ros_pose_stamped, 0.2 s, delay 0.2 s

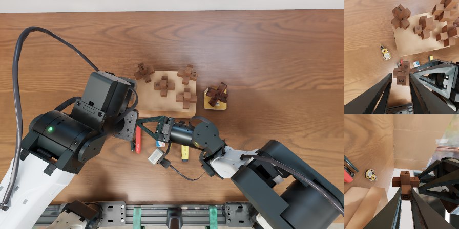R 259 93 161, 27 96 0, -10 3 99, 17. L 271 130 200, 38 -9 -92, -25 -97 -1, 35. Camera 145 4 705, 25 1 -97, 0 -100 -1
right_pose: {position: {x: 0.2591, y: 0.0935, z: 0.1605}, orientation: {x: 0.060, y: 0.706, z: 0.693, w: 0.134}}
right_gripper: {position: 0.0175}
left_pose: {position: {x: 0.2712, y: 0.1299, z: 0.2001}, orientation: {x: 0.972, y: -0.125, z: 0.197, w: 0.020}}
left_gripper: {position: 0.0350}

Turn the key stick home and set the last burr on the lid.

right_pose: {position: {x: 0.2591, y: 0.0936, z: 0.1608}, orientation: {x: 0.059, y: 0.706, z: 0.693, w: 0.134}}
right_gripper: {position: 0.0000}
left_pose: {position: {x: 0.2681, y: 0.1311, z: 0.1891}, orientation: {x: 0.975, y: -0.124, z: 0.185, w: 0.025}}
left_gripper: {position: 0.0360}
